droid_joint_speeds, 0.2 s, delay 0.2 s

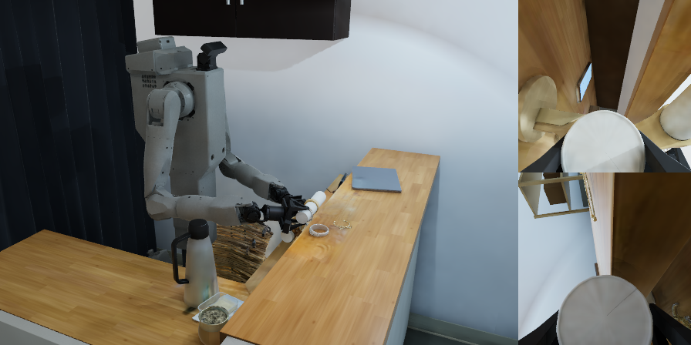R joints 1 -16 -10 98 -121 -33 -23, 639 -292 208, 87 48 -14, -18 4 -98, 62. L joints 6 10 -35 -90 107 6 -6, 592 -110 116, 76 -64 -13, 16 -1 99, 49. Torso joints -65. Base. Head 0 40. Camera 1034 -1834 960, -33 88 -34, 94 35 0

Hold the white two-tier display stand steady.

[0.00, 0.00, 0.00, 0.00, 0.00, 0.00, 0.00, 0.12, 0.00, 0.00, 0.00, 0.00, 0.00, -0.01, -0.02, 0.14, 0.000, 0.000, 0.000, 0.00, 0.00, 0.00]
